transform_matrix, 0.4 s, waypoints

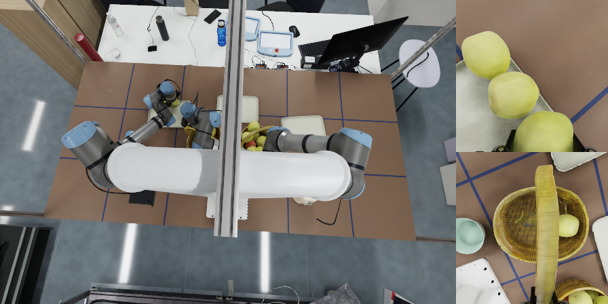R 326 132 263, -6 -25 -97, 93 -36 4, 21. L 643 422 61, 22 11 -97, 78 -61 11, 75. Camera -171 -12 1587, 29 2 -96, 5 -100 0
right matrix: 0.356 0.933 -0.061 0.326 0.898 -0.359 -0.254 0.132 -0.259 0.036 -0.965 0.263; gripper: 0.021
left matrix: 0.580 0.785 0.220 0.643 0.785 -0.610 0.107 0.422 0.218 0.111 -0.970 0.061; gripper: 0.075

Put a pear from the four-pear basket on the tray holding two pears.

right matrix: 0.356 0.933 -0.060 0.327 0.898 -0.359 -0.253 0.133 -0.258 0.036 -0.966 0.263; gripper: 0.000
left matrix: 0.583 0.782 0.220 0.649 0.782 -0.614 0.109 0.421 0.220 0.109 -0.969 0.062; gripper: 0.035
